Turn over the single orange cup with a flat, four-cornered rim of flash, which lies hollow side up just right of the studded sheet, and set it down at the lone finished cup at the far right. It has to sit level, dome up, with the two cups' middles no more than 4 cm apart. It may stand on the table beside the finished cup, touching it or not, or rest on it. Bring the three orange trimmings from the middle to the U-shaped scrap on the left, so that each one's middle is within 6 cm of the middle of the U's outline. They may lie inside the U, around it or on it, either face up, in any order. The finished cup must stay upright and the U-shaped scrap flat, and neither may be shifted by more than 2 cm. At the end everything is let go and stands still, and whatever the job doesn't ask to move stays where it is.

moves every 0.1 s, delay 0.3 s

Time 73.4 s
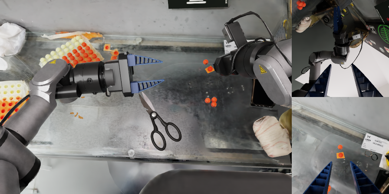C569 R558676345480587546592500540040e600627257 L511648325599487503490444582045e426632266

hold
hold
hold
hold
hold
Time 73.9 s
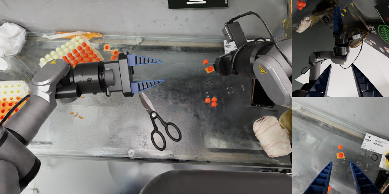C569 R558675345480586546592500540040e600627257 L511648325599487503490444582045e426632266

hold
hold
hold
hold
hold
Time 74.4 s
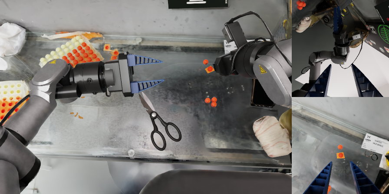C569 R558675345480586546592500540040e600627257 L511648325599487503490444582045e426632266

done
